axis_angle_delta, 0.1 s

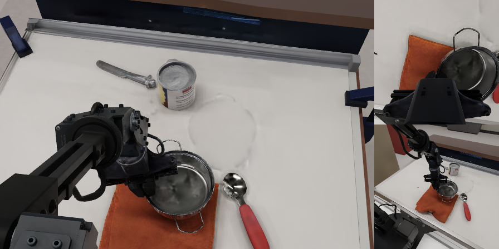R 231 -8 62, 3 -10 -99, 28 -95 10, 5. Camera -21 -105 596, 56 9 -83, 15 -99 0

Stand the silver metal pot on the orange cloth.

position: -2.5 2.0 -1.4; rotation: -0.26 0.00 0.97 1.6; gripper: 0.0
